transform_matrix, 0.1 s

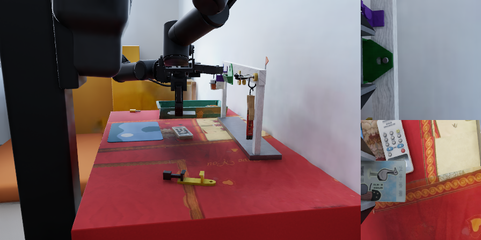R 224 -53 110, 0 0 -100, -17 -99 0, 55. L 395 57 245, 100 -7 -1, -7 -100 0, 67. Camera 73 -1070 334, 15 96 -24, 99 -15 0
right matrix: 0.986 -0.169 0.002 0.224 -0.169 -0.986 0.003 -0.053 0.002 -0.003 -1.000 0.110; gripper: 0.055
left matrix: 0.007 -0.073 0.997 0.395 0.000 -0.997 -0.073 0.057 1.000 0.000 -0.007 0.245; gripper: 0.067

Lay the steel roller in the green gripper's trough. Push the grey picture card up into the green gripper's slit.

right matrix: 0.985 -0.170 0.001 0.224 -0.170 -0.985 0.004 -0.053 0.000 -0.004 -1.000 0.110; gripper: 0.049
left matrix: 0.007 -0.075 0.997 0.401 -0.002 -0.997 -0.075 0.056 1.000 -0.002 -0.007 0.244; gripper: 0.060
